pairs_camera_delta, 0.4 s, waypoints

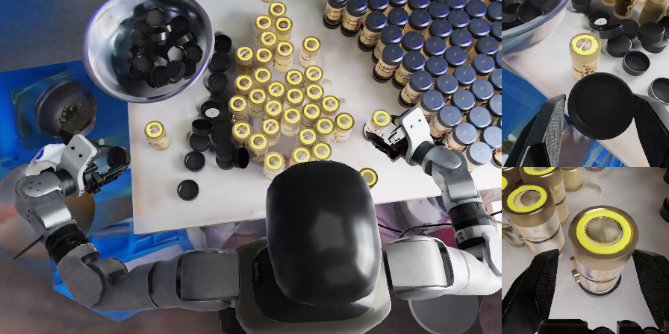R 269 -83 951, -55 -51 66, 79 -58 20, 54. L -256 -20 874, 58 -40 71, 73 65 -23, 46. Camera 949, -1 -29 -96

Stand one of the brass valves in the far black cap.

R: position x=+1 y=-9 z=-17 rotation rx=+1.5 ry=+0.1 rz=+0.5 grip=+1 | L: position x=+0 y=+0 z=+0 rotation rx=+0.0 ry=+0.0 rz=+0.1 grip=-12
